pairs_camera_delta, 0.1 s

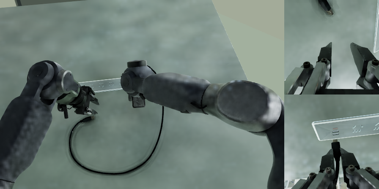R -38 -71 1092, -9 -11 99, -99 11 -8, 13. L -160 49 958, 25 29 92, 13 -95 27, 30. Camera 898, 0 -58 -81

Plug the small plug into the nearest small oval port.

R: position x=-1 y=+3 z=+1 rotation rx=+0.0 ry=+0.0 rz=+0.1 grip=-13 | L: position x=+0 y=+0 z=+0 rotation rx=+0.0 ry=+0.1 rz=+0.0 grip=+1
